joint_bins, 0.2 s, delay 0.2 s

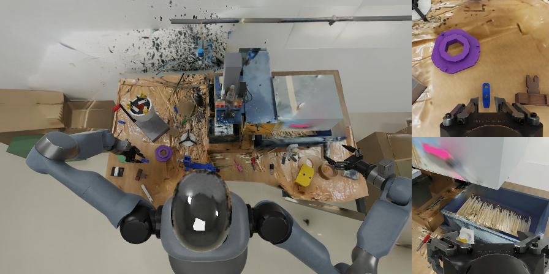R joints -120 39 108 93 37 -24 -76, 294 -572 282, 70 40 -60, 49 -87 -2, 103. L joints 117 40 -28 -93 -42 -23 31, 338 354 12, -8 -37 -92, -98 20 1, 28. Camera -16 -15 1283, 36 1 -93, -1 -100 -1

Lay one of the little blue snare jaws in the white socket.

128 128 128 128 128 128 128 255 129 128 127 128 128 128 128 67
